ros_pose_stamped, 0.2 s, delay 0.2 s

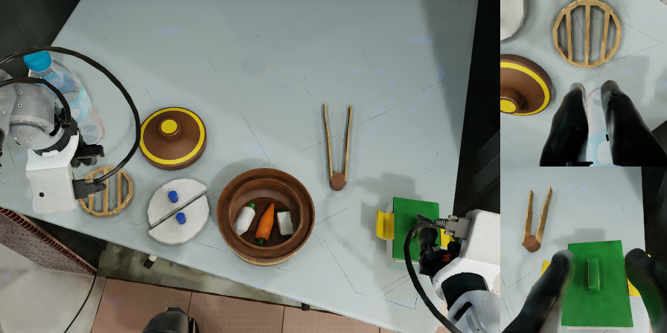R 302 -261 112, 87 1 -49, -6 -99 -14, 35. L 343 237 113, 15 3 -99, -22 97 0, 11. Camera 88 -32 681, 43 5 -90, 11 -99 0
right_pose: {position: {x: 0.3018, y: -0.2612, z: 0.1124}, orientation: {x: -0.861, y: 0.064, z: -0.503, w: 0.045}}
right_gripper: {position: 0.0348}
left_pose: {position: {x: 0.3426, y: 0.2366, z: 0.1128}, orientation: {x: -0.112, y: 0.991, z: 0.006, w: 0.079}}
left_gripper: {position: 0.0107}

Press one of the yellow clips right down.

right_pose: {position: {x: 0.2885, y: -0.2756, z: 0.1205}, orientation: {x: -0.843, y: 0.170, z: -0.484, w: 0.162}}
right_gripper: {position: 0.0418}
left_pose: {position: {x: 0.3424, y: 0.2365, z: 0.1127}, orientation: {x: -0.112, y: 0.991, z: 0.007, w: 0.078}}
left_gripper: {position: 0.0100}
